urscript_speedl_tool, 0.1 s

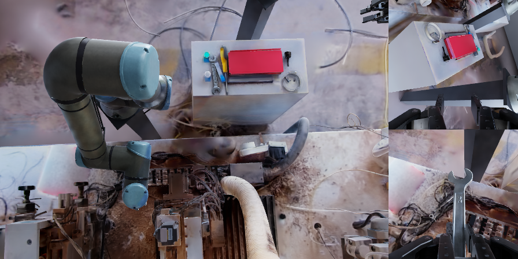R -236 1312 31, -20 96 19, 93 12 36, 21. L 666 1240 658, -79 61 -3, -59 -74 33, 42. Camera 1658, 0 99 16, 100 0 0

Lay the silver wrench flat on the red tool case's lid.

speedl(in_tool([0.112, 0.249, -0.054, 0.15, -0.08, -0.36]), a=5) # right
rq_move(255) # right
speedl(in_tool([0.000, 0.000, 0.000, 0.00, 0.00, 0.00]), a=5) # left
rq_move(132) # left
